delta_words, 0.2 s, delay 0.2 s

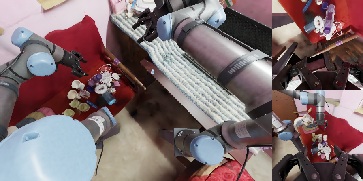R -18 405 398, -83 52 -23, -26 1 97, 81. L -326 592 330, 33 94 8, -23 -1 97, 88. Camera 1074, -3 95 30, 100 3 0

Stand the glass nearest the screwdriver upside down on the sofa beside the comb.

R right 0 tipaway 0 open 1 L right 84 up 71 away 15 tipaway 3 ccw 1 tipright 11 close 1
